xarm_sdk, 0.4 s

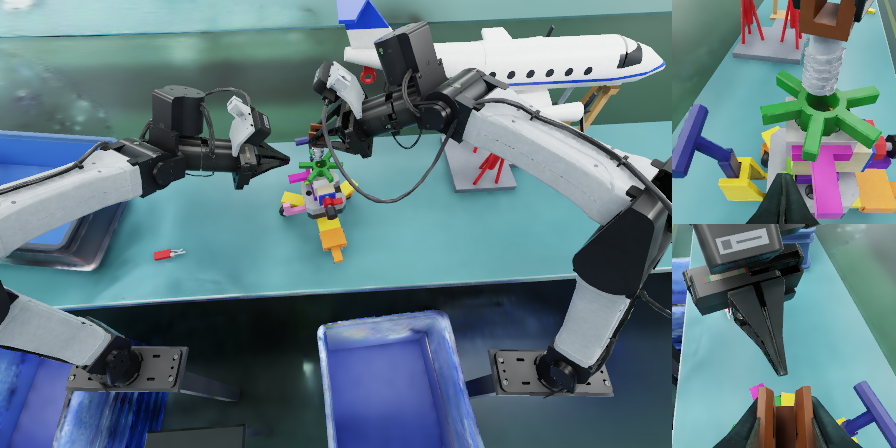R 333 34 279, 11 87 -49, 99 -12 1, 21. L 337 104 211, 26 -88 -40, -96 -28 0, 0. Camera -85 -3 714, 49 1 -87, 1 -100 -1
right.set_servo_cartesian([332.7, 33.8, 278.7, 178.6, -60.8, 84.5])
right.set_gripper_position(184)
left.set_servo_cartesian([336.7, 104.3, 211.5, -179.6, -66.2, -73.9])
left.set_gripper_position(0)

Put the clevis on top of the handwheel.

right.set_servo_cartesian([330.9, 30.4, 266.6, 180.6, -59.5, 81.8])
right.set_gripper_position(76)
left.set_servo_cartesian([336.5, 104.4, 211.2, -179.4, -66.1, -74.0])
